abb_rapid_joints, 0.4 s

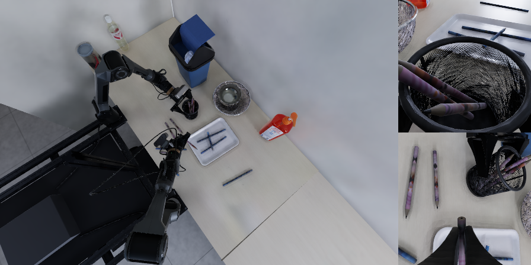R joints 56 74 -30 -12 4 -41, 229 -61 137, 49 51 -71, 83 -3 56, 7. L joints -5 122 -57 81 -60 -29, 373 64 67, 23 -88 -41, -97 -26 0, 86. Camera 191 -265 911, 16 21 -97, 79 -61 0
T_ROB_R: MoveAbsJ [55.6,74.4,-30.1,-11.7,3.7,-40.7], vmax, fine, tool0;
T_ROB_R: g_MoveTo 6.6;
T_ROB_L: MoveAbsJ [-4.8,122.5,-56.6,81.1,-59.6,-28.5], vmax, fine, tool0;
T_ROB_L: g_MoveTo 85.9;

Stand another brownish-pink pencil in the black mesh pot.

T_ROB_R: MoveAbsJ [50.3,79.7,-37.6,-33.6,-10.0,-4.3], vmax, fine, tool0;
T_ROB_R: g_MoveTo 0.0;
T_ROB_L: g_MoveTo 69.7;
